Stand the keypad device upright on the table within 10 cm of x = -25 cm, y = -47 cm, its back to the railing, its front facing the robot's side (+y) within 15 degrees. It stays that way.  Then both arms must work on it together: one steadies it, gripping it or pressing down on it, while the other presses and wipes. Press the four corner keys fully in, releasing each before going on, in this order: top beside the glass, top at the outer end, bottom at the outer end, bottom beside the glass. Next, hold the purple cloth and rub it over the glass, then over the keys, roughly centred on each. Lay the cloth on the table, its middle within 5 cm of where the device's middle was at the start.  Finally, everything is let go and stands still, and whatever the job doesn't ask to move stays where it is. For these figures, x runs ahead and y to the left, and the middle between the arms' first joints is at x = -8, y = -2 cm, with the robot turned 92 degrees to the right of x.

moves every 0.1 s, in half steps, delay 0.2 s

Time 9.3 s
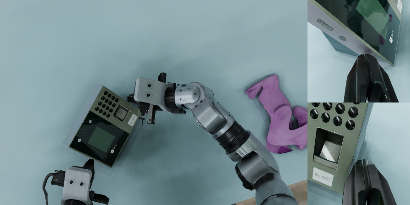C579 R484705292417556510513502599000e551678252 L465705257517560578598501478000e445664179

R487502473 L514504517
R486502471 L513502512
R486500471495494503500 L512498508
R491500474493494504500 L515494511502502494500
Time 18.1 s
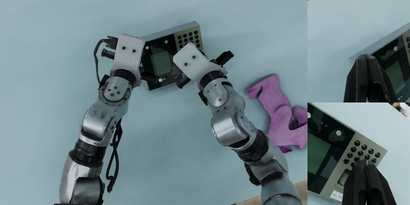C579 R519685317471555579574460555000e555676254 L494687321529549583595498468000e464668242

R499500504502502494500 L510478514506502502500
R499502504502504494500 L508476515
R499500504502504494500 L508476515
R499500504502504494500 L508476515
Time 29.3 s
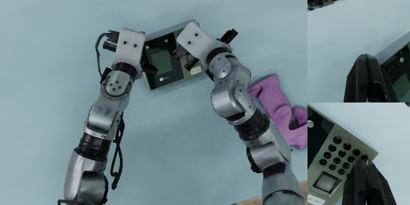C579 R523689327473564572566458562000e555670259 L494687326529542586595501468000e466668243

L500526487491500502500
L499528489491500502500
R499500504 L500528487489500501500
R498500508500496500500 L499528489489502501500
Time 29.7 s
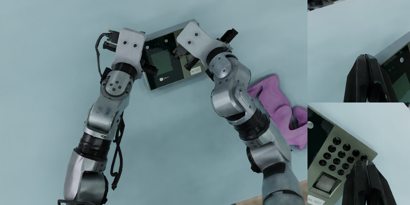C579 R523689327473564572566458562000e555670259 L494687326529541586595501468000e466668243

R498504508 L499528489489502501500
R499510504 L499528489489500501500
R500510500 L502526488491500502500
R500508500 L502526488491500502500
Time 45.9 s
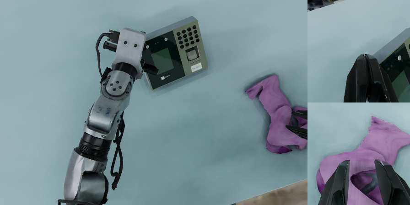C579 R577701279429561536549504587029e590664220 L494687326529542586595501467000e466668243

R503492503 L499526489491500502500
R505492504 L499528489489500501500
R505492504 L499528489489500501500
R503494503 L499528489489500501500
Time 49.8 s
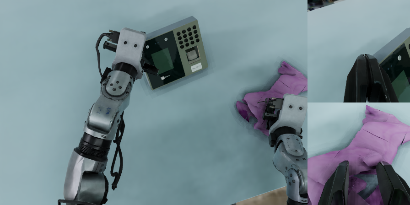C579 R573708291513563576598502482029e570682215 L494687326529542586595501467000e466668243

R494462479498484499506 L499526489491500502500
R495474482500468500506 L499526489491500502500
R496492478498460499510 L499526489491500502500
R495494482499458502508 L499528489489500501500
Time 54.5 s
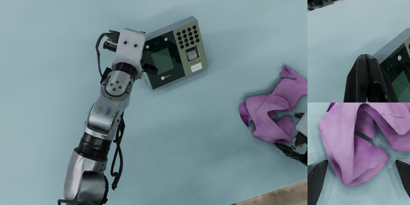C579 R578712275451578539564501577081e591659214 L494687326529542586595501467000e466668243

R499510496 L499526489491500502500
R500510494 L499528489491500502500
R502508494 L499526489491500502500
R502508494 L497528489489500501500
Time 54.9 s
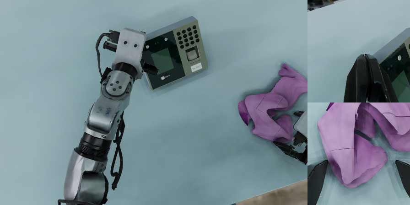C579 R578712275451578540563500577081e591660214 L494687326529542586595501467000e466668243

R500508494 L499528489489500501500
R500506494 L499528489489500501500
R500506494 L499528489491500502500
R500508494 L499526489491500502500
R500508494 L499526489491500502500
R500508494 L499528489489500501500
R500508494 L499528489489500501500
R500508494 L499528489489500501500
R500508494 L499526489491500502500
R500508494494502498460 L499526489491500502500
R500508494494502498460 L499526489491500502500
R499508489494500500460 L499528489489500501500
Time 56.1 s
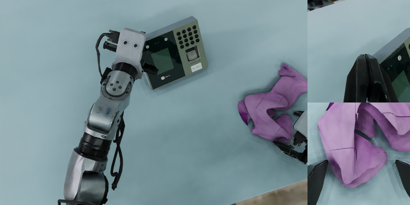C579 R578713276452577541564498577067e591660214 L494687326529542586595501467000e466668243

R499506489494498500460 L499528489489500501500
R498506491496498501463 L499528489489500501500
R500506492496500501465 L499526489491500502500
R502504494496500499465 L499526489491500502500
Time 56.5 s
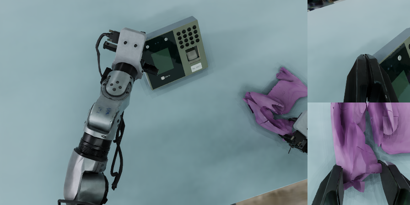C579 R578713276452578541564499577037e591660214 L494687326529542586595501467000e466668243

R502504494496500499465 L499526489491500502500
R502504494 L499528489489500501500
R502504494 L499528489489500501500
R501474496504500507490 L499528489489500501500
R502438501514500515490 L499526489491500502500
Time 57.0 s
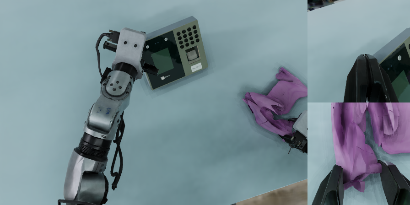C579 R578713275451578539563501577037e591659213 L494687326529542586595501467000e466668243

R500410508521502521490 L499526489491500502500
R491392524530500526490 L499526489491500502500
R490420526526498518490 L499528489489500501500
R493452523518498510490 L499528489489500501500
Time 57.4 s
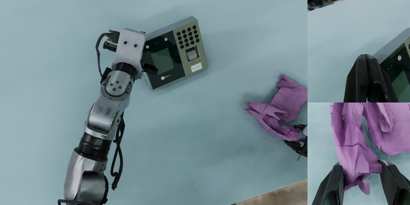C579 R579705272446573541565505576037e592657210 L494687326529542586595501467000e466668243

R494472519513498504490 L499528489489500501500
R495478517512498502490 L499526489491500502500
R495480515510498501490 L499526489491500502500
R495480515510498501490 L499526489491500502500
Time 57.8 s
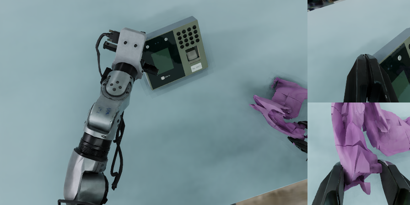C579 R579701273443570544565504576037e592656209 L494687326529542586595501467000e466668243

R497484511508498502490 L499528489489500501500
R497490510 L499528489489500501500
R498494506 L499528489489500501500
L499526489491500502500
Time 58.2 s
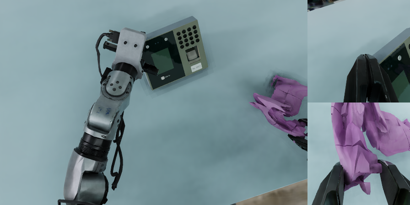C579 R578699274442567546564502577037e592656209 L494687326529542586595501467000e466668243

L499526489491500502500
L499526489491500502500
L499528489489500501500
R474490509507504504490 L499528489489500501500
R446480519516508509490 L499528489489500501500
R428472524521508513490 L499526489491502502500
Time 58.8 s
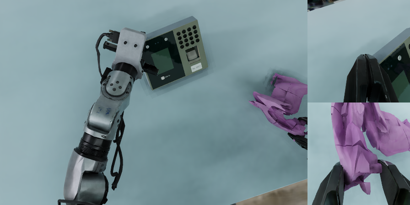C579 R578698275442567547564501577037e592657209 L494687326529542586595501467000e466668243

R426470524521506513490 L499526489491500502500
R424472523519506512490 L500526487491502502500
R422474522519506512490 L499528489489500501500
R420476522519506514490 L499528489489500501500
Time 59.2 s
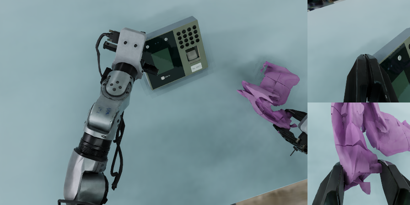C579 R567693280441556558568496573037e590659207 L494687326529542586595501467000e466668243

R418476523521506515490 L499528489489500501500
R420478522519506514490 L499526489491500502500
R420488524517508512490 L499526489491500502500
R420498528514508508490 L499526489491500502500
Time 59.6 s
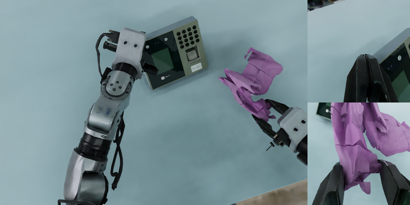C579 R553688285440541569573492568037e587665208 L494687326529542586595501467000e466668243

R422504529513508506490 L499528489489500501500
R424514531511508505490 L499528489489500501500
R423520533509510505490 L499528489489500501500
R425524534508510502490 L499526489491500502500
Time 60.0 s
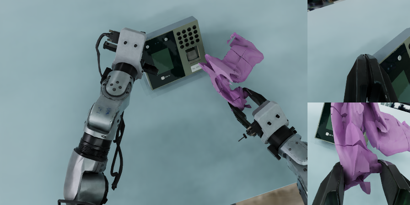C579 R541687292443531576578491562037e582673214 L494687326529542586595501467000e466668243

R429530533506510502490 L499526489491500502500
R427530534508510502490 L499528489489500501500
R427528534510510503490e436538531 L499528489489500501500
R422526529510508501490 L499528489489500501500
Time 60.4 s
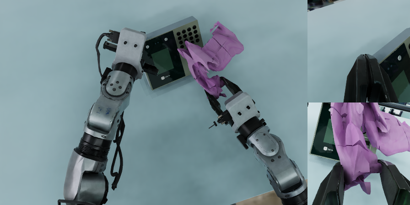C579 R530691299449526582583491555037e574680221 L494687326529542586595501467000e466668243

R419526528510508501490 L499526489491500502500
R427520520510504501490 L499526489491500502500
R429520506508500500490 L499526489491500502500
R428520495507496498490 L499528489489500501500
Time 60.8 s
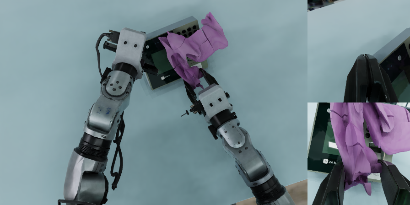C579 R520696305455522587587490548037e564685225 L494687326529542586595501467000e466668243

R422520489504494499490 L499528489489500501500
R421520486504492499490 L499528489489500501500
R422510481506492500490 L499526489491500502500
R423500477506492500490 L499526489491500502500
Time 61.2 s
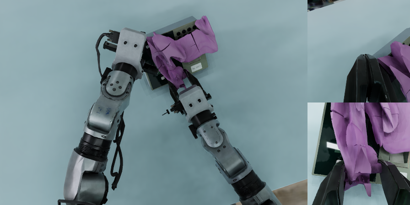C579 R511703306458522588589490545036e557687227 L494687326529542586595501467000e466668243

R439492475508490500490 L499526489491500502500
R456492478508490500490 L499528489489500501500
R483490488506490502490 L499528489489500501500
R503490497506490502490 L499528489489500501500
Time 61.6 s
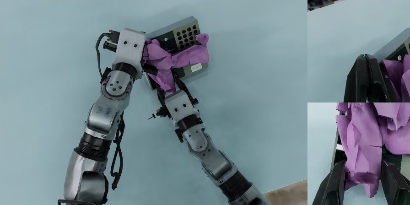C579 R505705304458521588589488545036e554687227 L494687326529542586595501467000e466668243

R513486506503490503490 L499526489491500502500
R521480515503494503490 L499526489491500502500
R503478511503494505490 L499526489491500502500
R485478508503494505490 L499528489489500501500
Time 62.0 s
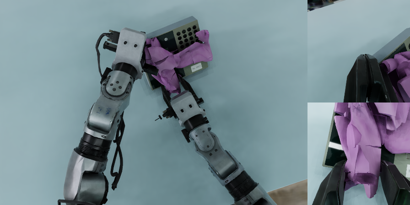C579 R511706305456521587587487547036e556687227 L494687326529542586595501467000e466668243

R457478495503494503490 L499528489489500501500
R439478488505494504490 L499528489489500501500
R427482478506494502490 L499526489491500502500
R421486472504490499490 L499526489491500502500
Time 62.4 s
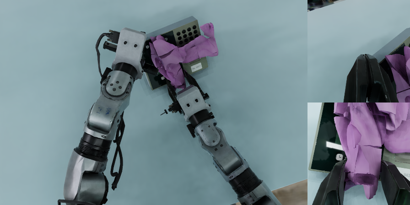C579 R511705307458521588589489544036e556687228 L494687326529542586595501467000e466668243

R443494474504490499490 L499526489491500502500
R457496477504490499490 L499528489489500501500
R481496486504488501490 L499528489489500501500
R500496494504490501490 L499528489489500501500
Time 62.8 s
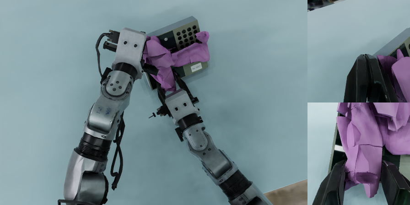C579 R506705305459520589589488544036e554687228 L494687326529542586595501467000e466668243

R510490503504490501490 L499526489491502502500
R514486510503494503490 L499526489491500502500
R506486508501494502490 L501526490491502502500
R493484504501494504490 L499528489489500501500
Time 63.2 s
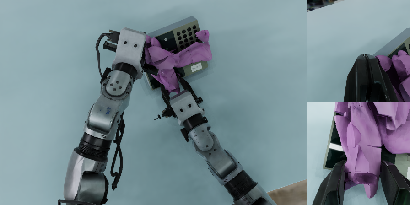C579 R510706305456520588587487547036e556687227 L494687326529542586595501467000e466668243

R482482503501494502490 L499528489489500501500
R469482499503494503490 L499526489491500502500
R464482495504494501490e479504500 L499526489491500502500
R461484492504494501490 L499526489491502502500
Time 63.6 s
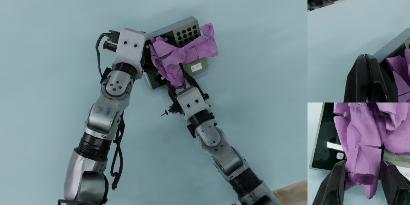C579 R512705307456521587588488547036e557687228 L494687326529542586595501467000e466668243

R459486490504494499490 L499528489489500501500
R458486487502492499490 L499528489489500501500
R456486487502492501490 L499528489489500501500
R457486489504490501490 L499526489491502502500
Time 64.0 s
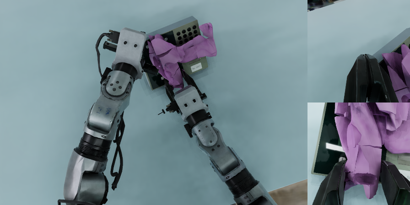C579 R511704307458520589589488545036e555687228 L494687326529542586595501467000e466668243

R457486489504490501490 L499526489491502502500
R464486489504490501490 L500526487491500502500
R466488490504490501490 L499528489491500502500
R467488490504490501490 L499528489489500501500
